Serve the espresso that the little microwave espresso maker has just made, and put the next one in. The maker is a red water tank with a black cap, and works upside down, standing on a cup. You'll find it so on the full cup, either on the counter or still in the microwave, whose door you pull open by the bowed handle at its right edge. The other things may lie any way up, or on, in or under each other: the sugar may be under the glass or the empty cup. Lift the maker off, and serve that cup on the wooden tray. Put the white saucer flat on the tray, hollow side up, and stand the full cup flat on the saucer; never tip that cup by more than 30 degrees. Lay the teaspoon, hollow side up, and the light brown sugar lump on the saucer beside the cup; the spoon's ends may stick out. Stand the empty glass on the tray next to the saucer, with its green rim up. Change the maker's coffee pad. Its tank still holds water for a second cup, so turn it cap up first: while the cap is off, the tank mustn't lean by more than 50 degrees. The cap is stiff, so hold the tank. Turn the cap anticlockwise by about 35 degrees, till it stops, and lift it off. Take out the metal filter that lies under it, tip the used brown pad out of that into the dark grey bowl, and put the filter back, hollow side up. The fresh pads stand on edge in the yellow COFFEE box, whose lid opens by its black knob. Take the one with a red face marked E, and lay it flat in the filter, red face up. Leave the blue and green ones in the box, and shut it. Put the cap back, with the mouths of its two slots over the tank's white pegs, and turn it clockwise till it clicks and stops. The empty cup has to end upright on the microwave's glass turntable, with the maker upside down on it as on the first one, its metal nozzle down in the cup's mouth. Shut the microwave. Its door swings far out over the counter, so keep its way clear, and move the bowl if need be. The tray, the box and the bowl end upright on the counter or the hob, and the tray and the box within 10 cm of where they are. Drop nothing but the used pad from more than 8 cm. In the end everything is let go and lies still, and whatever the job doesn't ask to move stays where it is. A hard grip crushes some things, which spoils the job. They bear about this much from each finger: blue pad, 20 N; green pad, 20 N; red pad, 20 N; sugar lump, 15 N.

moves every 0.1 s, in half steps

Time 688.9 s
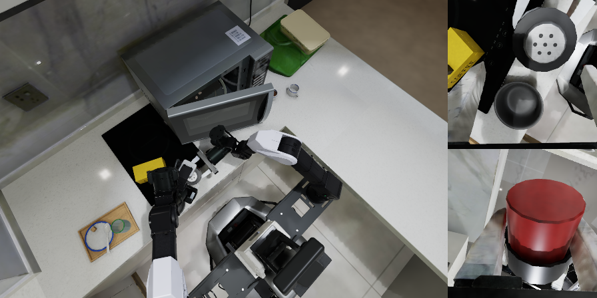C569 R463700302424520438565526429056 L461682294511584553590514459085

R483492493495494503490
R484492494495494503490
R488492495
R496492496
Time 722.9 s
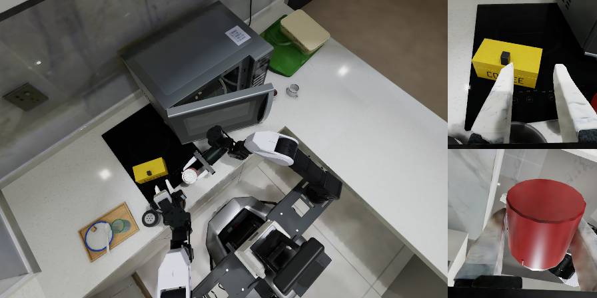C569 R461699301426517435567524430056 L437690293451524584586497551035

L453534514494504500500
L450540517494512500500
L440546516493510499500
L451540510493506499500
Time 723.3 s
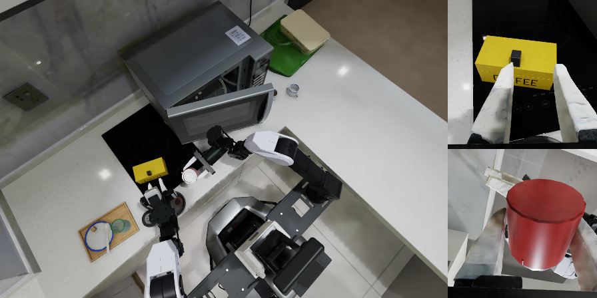C569 R461699301426517435567524430056 L428697297458527587590499544035

L465530512496506499500
L475528516497508500500
L477528514497508500500
L479526511496506499500
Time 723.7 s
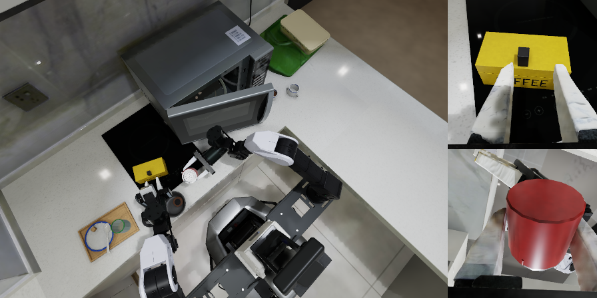C569 R461699301426517435567524430056 L424703299463530588592499538035

L484518510497504500500
L486514509
L489514506499504499500
L489512506
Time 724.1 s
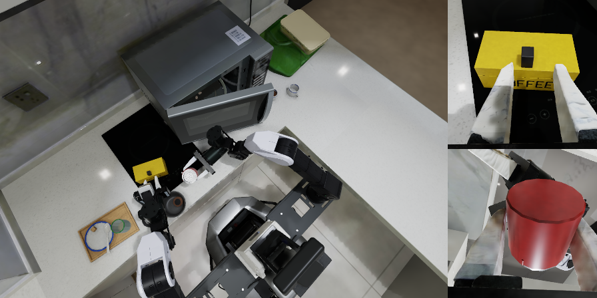C569 R461699301426517435567524430056 L422705301466531589593500536035

L489510506499504501500
L491514508
L492510503
L496504502
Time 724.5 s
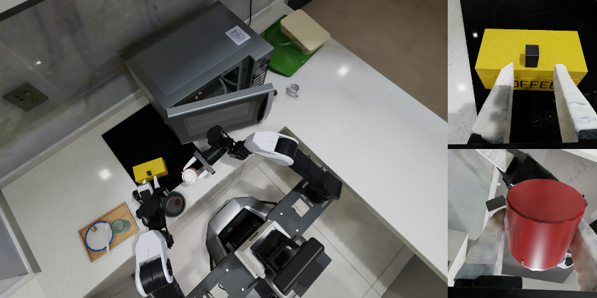C569 R461699301426517435567524430056 L421707302467531589594501534035

hold
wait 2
L495504506507502501500
L489508512513500503500
L484518521513498503500
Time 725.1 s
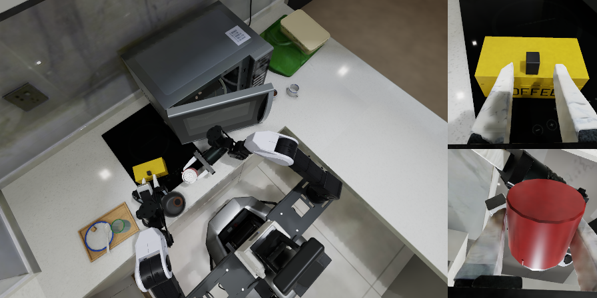C569 R461699301426517435567524430056 L420708304467525591594500534035

L487520526510498504500
L487514526510498504500
L489510522509500502500
L492508515
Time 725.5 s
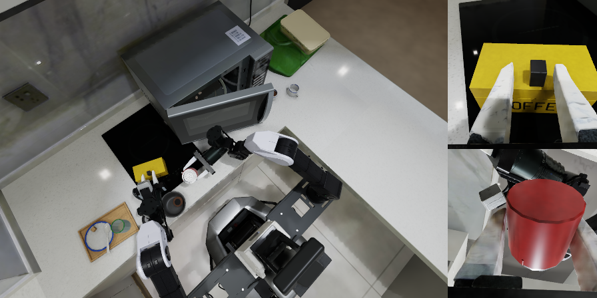C569 R461699301426517435567524430056 L417710308466519592594501534035

L498504506503500500495
L500500503503498500495
L500500500500498500495
L500504500500500500495
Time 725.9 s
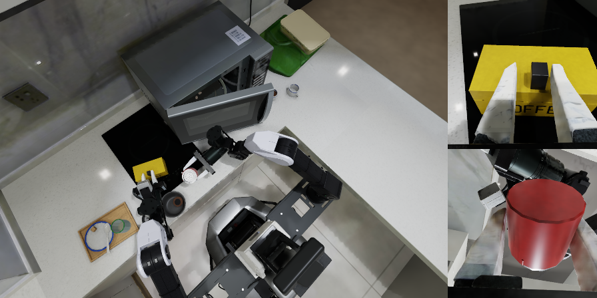C569 R461699301426517435567524430056 L417710308466518592594500534029

L500502500500500500495
L500502500499500499495
L500500500500500500495
L500498500500500500495
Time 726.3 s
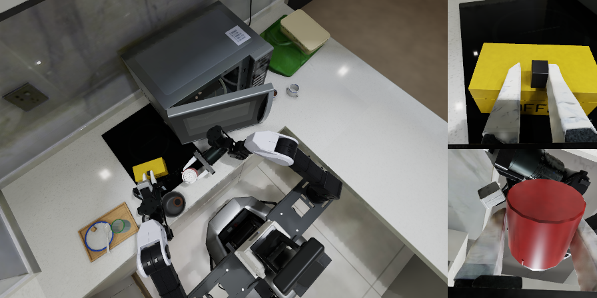C569 R461699301426517435567524430056 L417711308466518592594500534022

L501500501500500500495
L500498500500500500495
L500500500500500500495
L500500500500500500495
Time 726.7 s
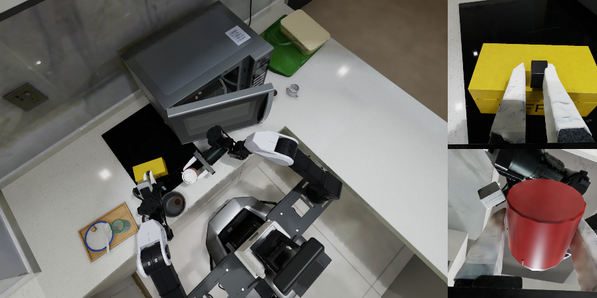C569 R461699301426517435567524430056 L417711308466518592594500534016

L500500500500500500495
L500500500500500500495
L500500500500500500495
L500500500500500500495
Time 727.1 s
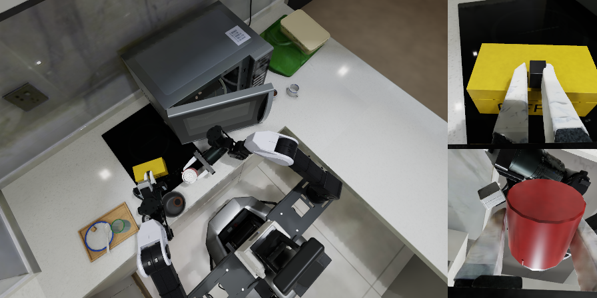C569 R461699301426517435567524430056 L417711309466518592594500534014

L500500500500500500495
L499494504500500500507
L496486507
L496480510
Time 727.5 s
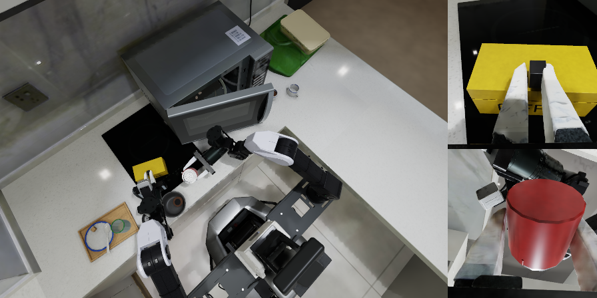C569 R461699301426517435567524430056 L417710309466520592594500534014

L496476510
L498478509
L498480506
L499480504
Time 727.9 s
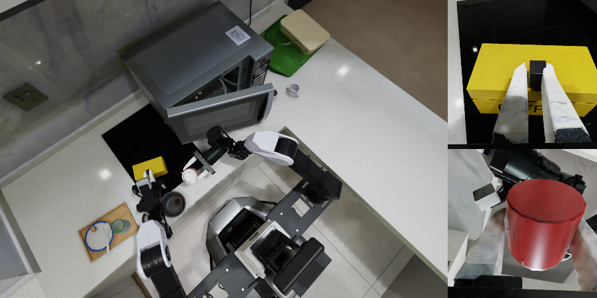C569 R461699301426517435567524430056 L417710310466521592594500534014

L499480504
L499480504
L499482504
L500482503
L500484503
L499486501
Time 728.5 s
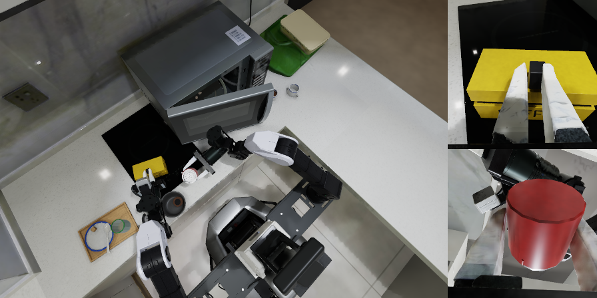C569 R461699301426517435567524430056 L417708310466520592594500534014

L500494500
hold
hold
L499498501494500498500
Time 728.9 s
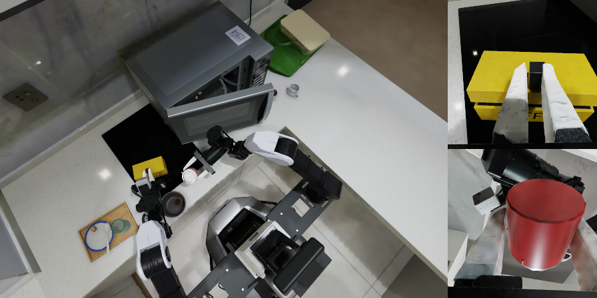C569 R461699301426517435567524430056 L416708310466520592594500534014

L497496503490500496500
L496492507481500494500
L495490509477500490500
L495490512472500489500
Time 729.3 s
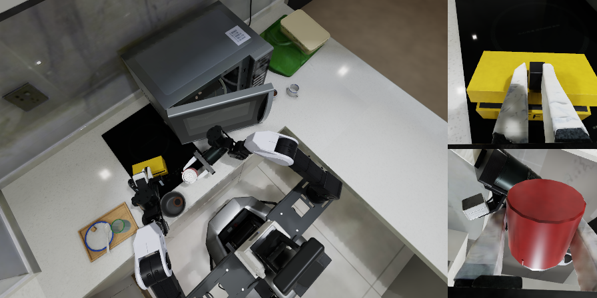C569 R461699301426517435567524430056 L416706312468533589594500534014

L495490512472500489500
L495492512474500490500
L495494512474500490500
L495494512474500490500
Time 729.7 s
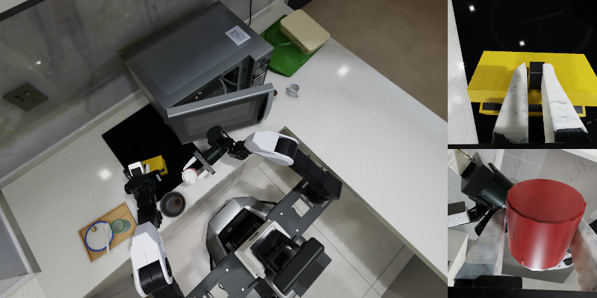C569 R461699301426517435567524430056 L415704314470551581594500535014

L494496513474500490500
L494496513474500490500
L494498513474500490500
L494498513477500490500
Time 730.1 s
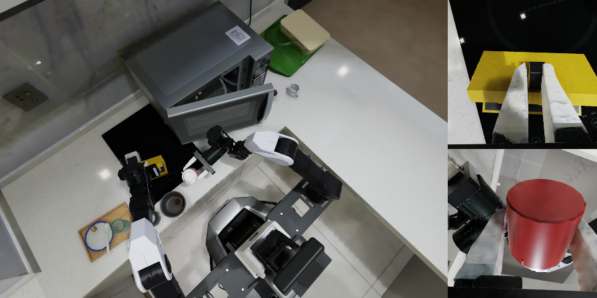C569 R461699301426517435567524430056 L414703316474566570594500535014

L494500513478500491500
L494500513480500493500
L495500512483500493500
L494502513493500496500
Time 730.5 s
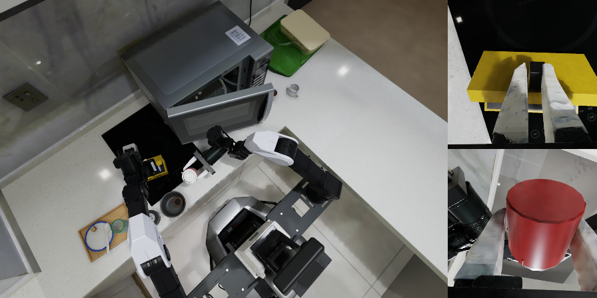C569 R461699301426517435567524430056 L413703319477576561594500535014

L494502516501500501500
L495502514504500501500
L496502510
L498502506
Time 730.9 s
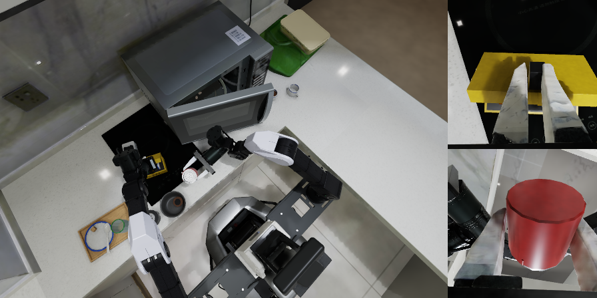C569 R461699301426517435567524430056 L412703321477574563594500535014

hold
hold
hold
hold
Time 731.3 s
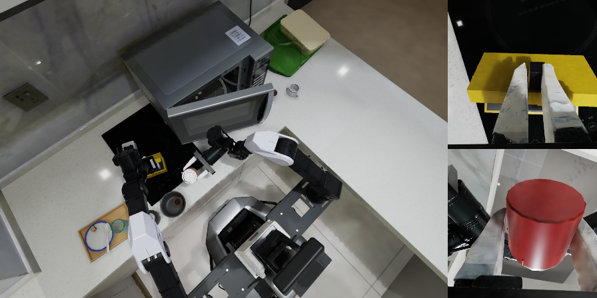C569 R461699301426517435567524430056 L412703321477574563594500535014

hold
L508502488494500498500
L516504476488500495500
L521502468484500494500
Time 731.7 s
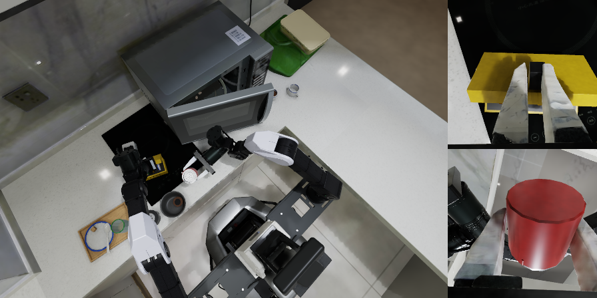C569 R461699301426517435567524430056 L413702319478577560594500535014

L521502468484500494500
L517506472486500495500
L512504481491502498500
L512504484491502498500
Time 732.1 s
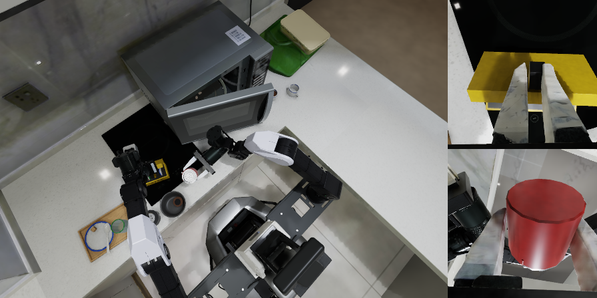C569 R461699301426517435567524430056 L415702315479581555594500535014

L513506482490500496500
L513506482490500496500
L515506484490500496500
L516506482490500496500
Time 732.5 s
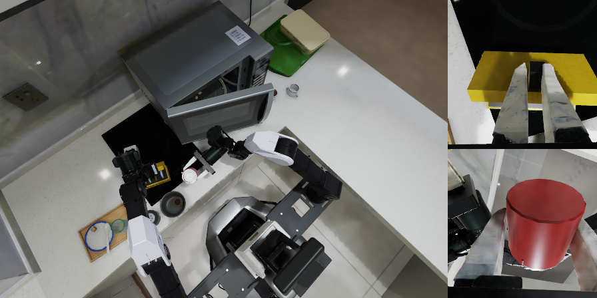C569 R461699301426517435567524430056 L417702312481584551594500535014

L513506485493500496500
L509506490494500498518
L507508493496500499518
L505512494496500499511
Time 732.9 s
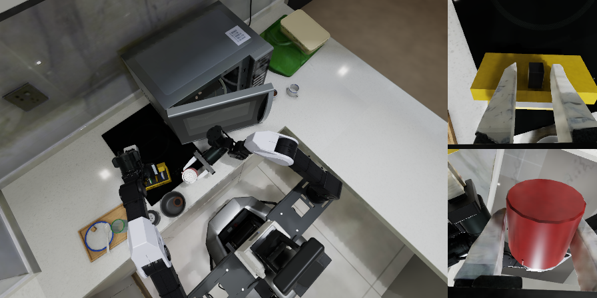C569 R461699301426517435567524430056 L417700312481583552594500535030

L505520491493500496500
L506524490491500498500
L504518493494500498500
L504512496
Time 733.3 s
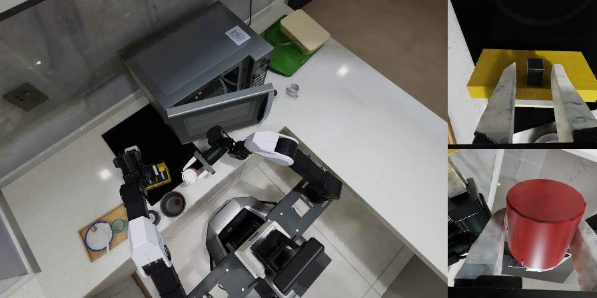C569 R461699301426517435567524430056 L418702311482585550594500535031

L501506499
hold
hold
hold
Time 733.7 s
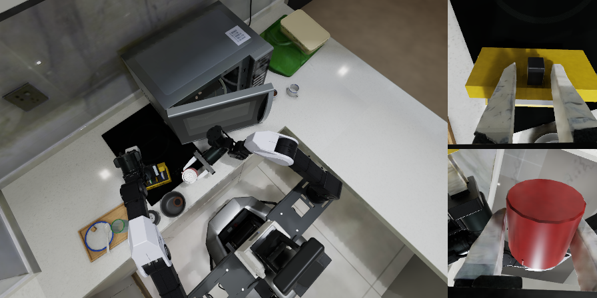C569 R461699301426517435567524430056 L418702311482585549594500535031

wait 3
L504494490
L509490478
L513482461503500503500
L514474454507500504500
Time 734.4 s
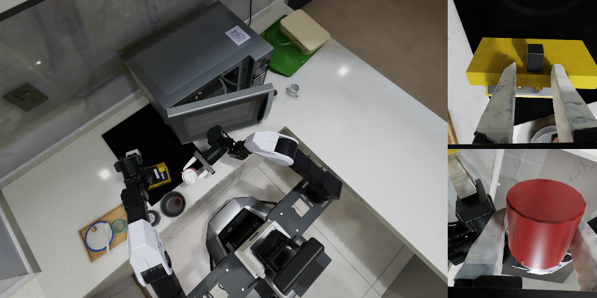C569 R461699301426517435567524430056 L420701307481584551594500535031

L508486451512500505500
L497500458517500507500
L490514454520500507486
L486522453520500507486
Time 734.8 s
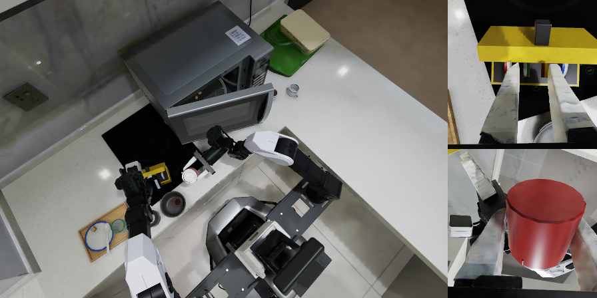C569 R461699301426517435567524430056 L419700300477575562594500534022

L483526453520500507492
L485526457522500509500
L483526461522500509500
L488526468519500506500
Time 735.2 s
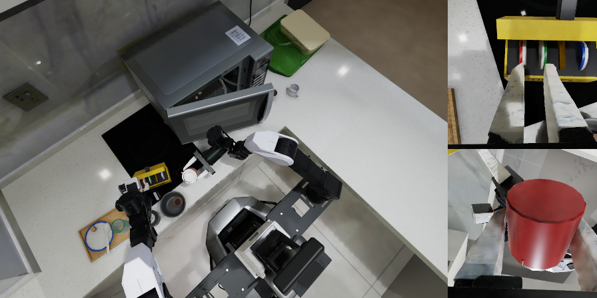C569 R461699301426517435567524430056 L416705294474563573594500534018

L490520478513498503500
L492518491507500504500
L493518499506500502500
L493520502504500501500
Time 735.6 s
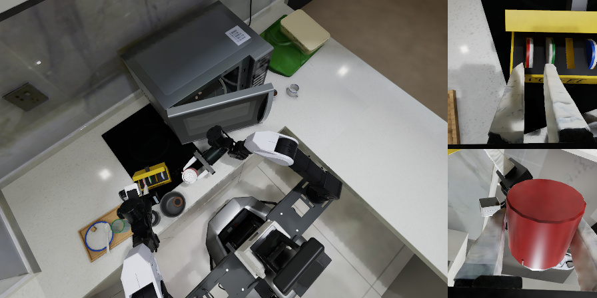C569 R461699301426517435567524430056 L415707293472557577594500534018

L494518500504500501500
L494516500504500501500
L494516500504500501500
L494514500
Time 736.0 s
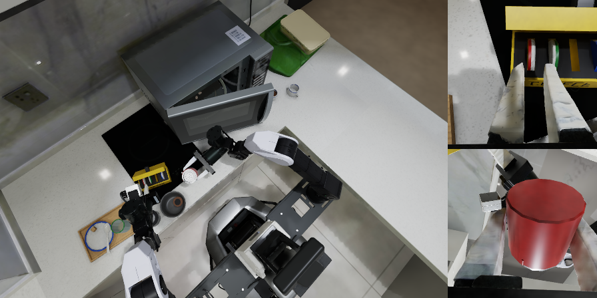C569 R461699301426517435567524430056 L414710294471554579594500534018

L497510497
L497504497
hold
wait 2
L493508505501498501500
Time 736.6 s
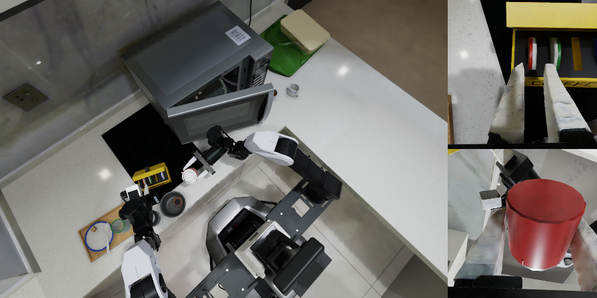C569 R461699301426517435567524430056 L414711294471553580594500534018

L491516510501496501500
L490520515
L491514519
L490508520
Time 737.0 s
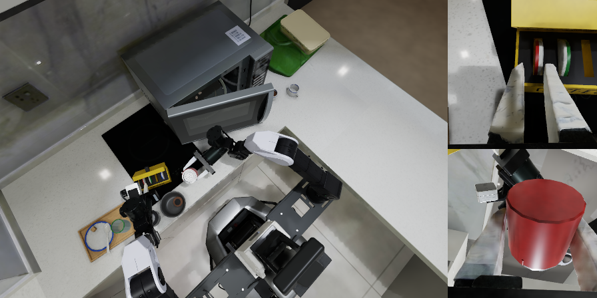C569 R461699301426517435567524430056 L412714296470553579594500535018

L494508519
L495508517
L497508516
L495506514
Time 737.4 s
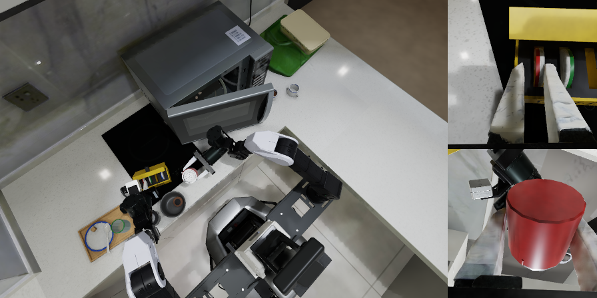C569 R461699301426517435567524430056 L411716299470553579594500535018

L495506514
L497506513
L499504507500500500495
L500500503500500500495
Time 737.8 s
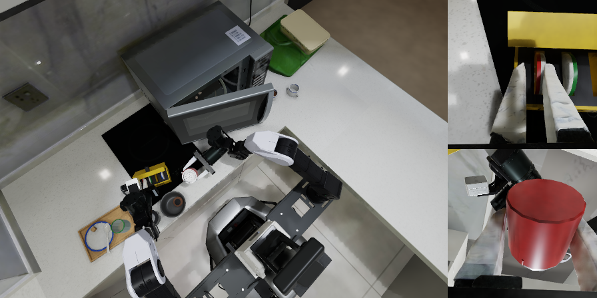C569 R461699301426517435567524430056 L410717301470553579594500535015

L501498501500500500494
L500498503500500500495
L500498503500500500495
hold
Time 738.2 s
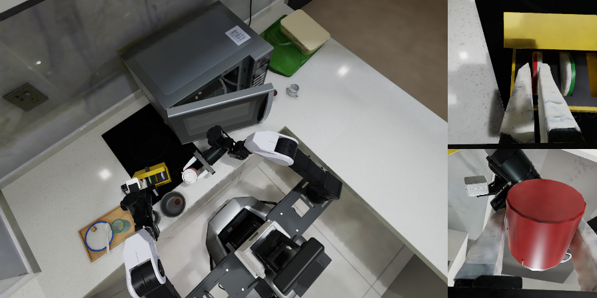C569 R461699301426517435567524430056 L410717301470553579594500535008

hold
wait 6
R495494503500504494490 L500482497500500500495
R491486508501508490490 L501466496500500500495
R484468512502512486490 L505454491501500501495
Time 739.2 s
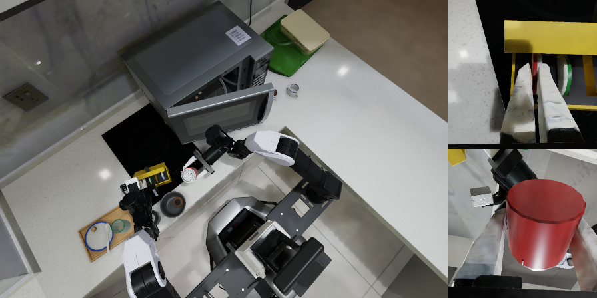C569 R460700303425522438565519427056 L411714301471554579594500535007

R480454514503514481490 L506452484503500503507
R477444514505516483490 L515464462
R475442516505516483490 L522478442
R486458507504510490490 L530478441492498503500
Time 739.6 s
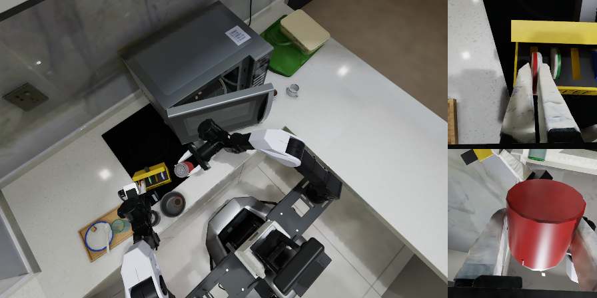C569 R455693306422534447559512420056 L413707293469554578593501536007

R493474499 L534472450486498509500
R498492496 L545456476484498515500
L555448495484498515500
L558446506487500515500
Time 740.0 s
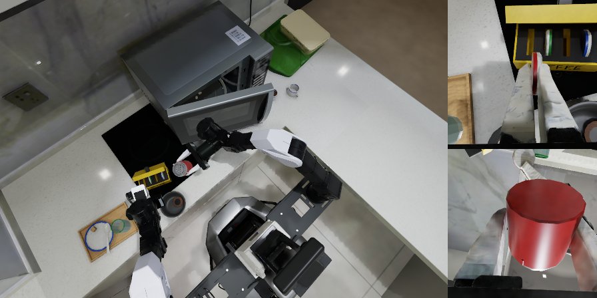C569 R455691306422535448559512420056 L421700288460559570591514539007

L555440514491502516500
L554440518490502515500
L555440519490502515500
L555438522492502515500
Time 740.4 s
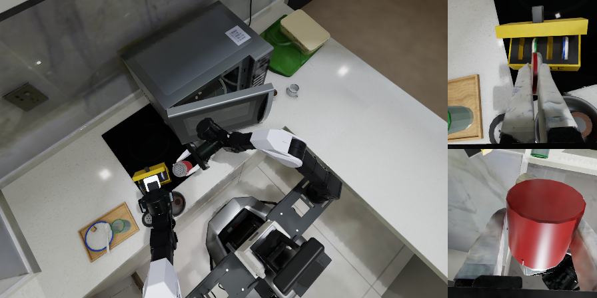C569 R455691306422535448559512420056 L430689290453560565588528539007

L557440523492500515500
L555440522492500515500
L557442523492502515500
L557442523492502515500
